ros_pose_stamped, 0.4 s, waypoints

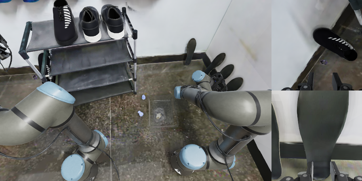R 432 -675 139, 0 -79 -61, -100 -2 4, 32. L 602 693 470, 61 13 -78, -61 -55 -57, 33. Camera -111 -9 1007, 57 -4 -82, -8 -100 -1
right_pose: {position: {x: 0.4321, y: -0.6749, z: 0.1391}, orientation: {x: 0.648, y: -0.621, z: 0.303, w: 0.319}}
right_gripper: {position: 0.0319}
left_pose: {position: {x: 0.6022, y: 0.6932, z: 0.4702}, orientation: {x: -0.841, y: 0.426, z: -0.259, w: 0.209}}
left_gripper: {position: 0.0327}

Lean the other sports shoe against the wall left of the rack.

right_pose: {position: {x: 0.4319, y: -0.6749, z: 0.1389}, orientation: {x: 0.648, y: -0.622, z: 0.303, w: 0.319}}
right_gripper: {position: 0.0311}
left_pose: {position: {x: 0.5445, y: 0.6375, z: 0.5936}, orientation: {x: -0.721, y: 0.603, z: -0.195, w: 0.280}}
left_gripper: {position: 0.0324}
